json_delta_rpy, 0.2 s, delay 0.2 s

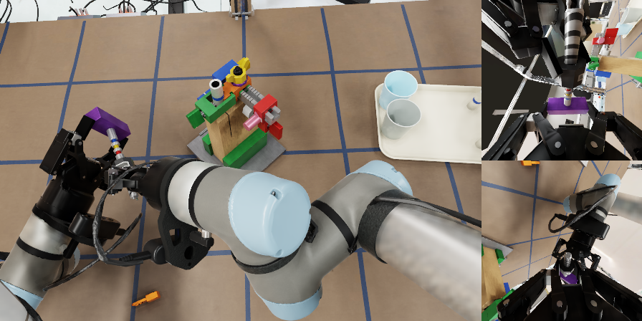R 390 174 296, 40 71 -58, -30 70 65, 33. L 476 217 292, 85 -47 25, 12 -28 -95, 81. Camera 170 -22 809, 41 3 -91, -2 -100 -4

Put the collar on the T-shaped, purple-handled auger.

{"right": {"position": {"x": 2.3, "y": 0.5, "z": 0.8}, "grip": 0.00}, "left": {"grip": 0.46}}
